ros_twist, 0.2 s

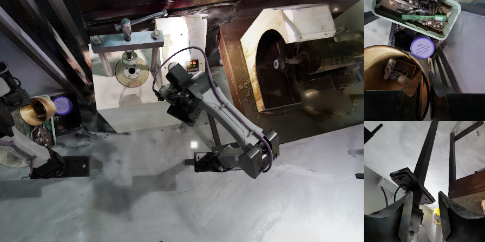R 154 -170 136, -15 8 -99, 85 -49 -17, 39. L 267 477 -74, -10 29 -95, 85 53 7, 8. Camera 1 -7 1027, 16 -14 -98, -4 -99 14

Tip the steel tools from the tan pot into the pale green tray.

right_twist: {linear: {x: 0.000, y: 0.000, z: 0.000}, angular: {x: 0.00, y: 0.00, z: 0.00}}
right_gripper: {position: 0.039}
left_twist: {linear: {x: 0.040, y: 0.148, z: -0.178}, angular: {x: -0.31, y: -0.54, z: 0.67}}
left_gripper: {position: 0.000}
